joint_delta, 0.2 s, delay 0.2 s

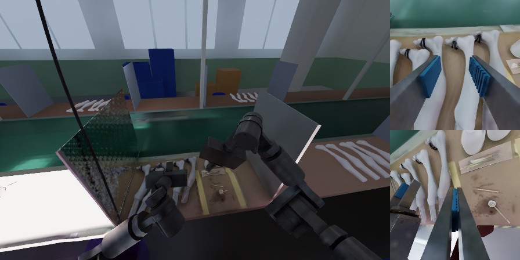R joints 165 -106 48 71 46 -108 -109, 434 -60 129, 24 31 -92, -10 -94 -34, 0. L joints -104 -111 158 -100 42 102 -57, 456 103 71, 76 3 -65, 7 -100 3, 39. Torso joints 139. Base. Camera 54 -1 585, 82 1 -57, 1 -100 1

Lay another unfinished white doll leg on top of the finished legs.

L479492514526477508480499 B500500500
